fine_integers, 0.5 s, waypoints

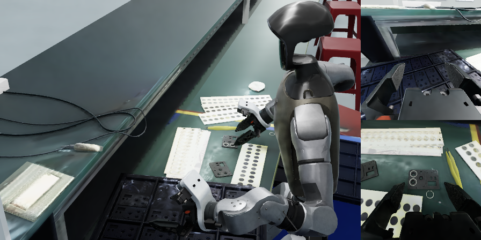R 141 -243 24, 72 -3 -69, -4 -100 0, 82. L 295 280 152, 88 -36 -31, -37 -93 1, 82. Camera 176 995 764, 10 -87 -49, -99 -12 0
14095,-24274,2364,28761,-652,12300,8205,29453,27964,15157,23245,-4387,16860,8220

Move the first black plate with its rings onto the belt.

14050,-24271,951,28859,-622,12107,8220,29453,27954,15170,23237,-4389,16862,8220
